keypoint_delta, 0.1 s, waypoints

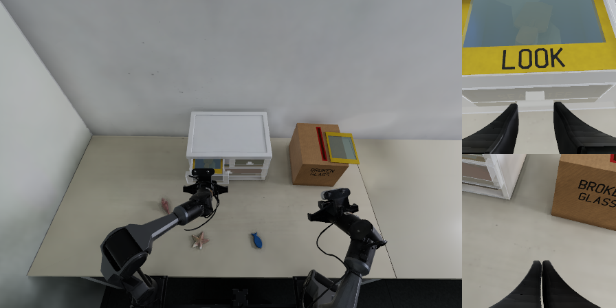R 327 795 339, -15 71 68, 98 1 21, 0. L -81 873 460, -1 71 71, 100 1 1, 28. Camera 1055, 1 82 57, 100 -2 0

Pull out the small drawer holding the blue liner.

R499500500501501500501501500 L502499430488502497511502497
